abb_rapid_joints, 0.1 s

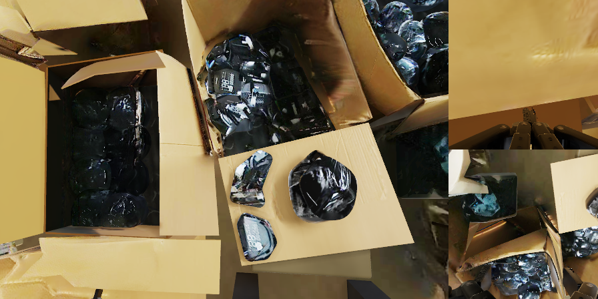R joints 44 -126 111 -96 -70 -40, 378 -285 610, 48 1 -88, 2 100 2, 87. L joints 175 -54 138 -197 -133 75, 89 669 178, 70 22 -68, -12 97 20, 1. Camera 454 196 847, 12 12 -99, 1 -99 -12
T_ROB_R: MoveAbsJ [44.1,-126.4,111.4,-96.2,-69.7,-40.1], vmax, fine, tool0;
T_ROB_R: g_MoveTo 87.0;
T_ROB_L: MoveAbsJ [174.7,-54.0,138.0,-196.8,-133.1,74.8], vmax, fine, tool0;
T_ROB_L: g_MoveTo 0.6;

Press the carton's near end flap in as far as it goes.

T_ROB_L: MoveAbsJ [170.8,-48.8,137.5,-204.7,-131.5,70.1], vmax, fine, tool0;
T_ROB_L: g_MoveTo 0.4;
